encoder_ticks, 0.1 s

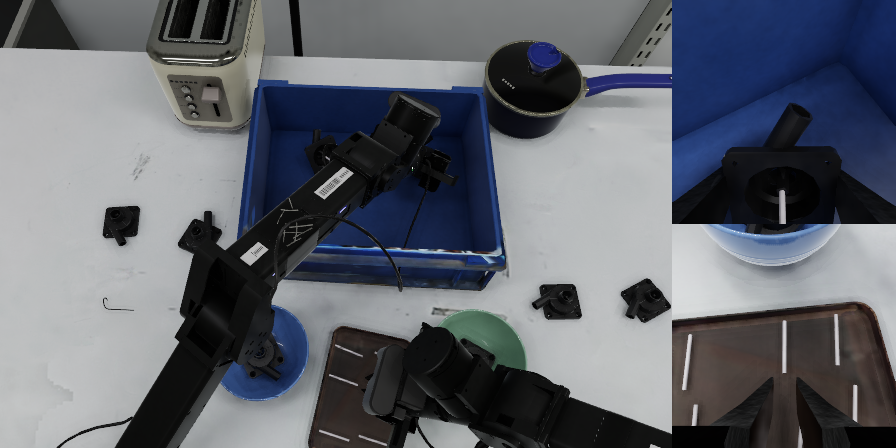R joints 57 75 40 -17 -7 -14, 166 -13 34, 20 60 -78, 95 -31 0, 15. L joints -35 149 136 -34 -4 -5, 537 -85 35, 58 -35 -74, -50 -87 2, 54. Camera 41 32 776, 44 1 -90, 3 -100 0
2696,2899,2505,1857,1972,1892,15,1647,3744,3600,1661,2001,1986,54

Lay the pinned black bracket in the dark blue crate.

2696,2899,2505,1857,1973,1892,14,1646,3742,3597,1663,1999,1985,18
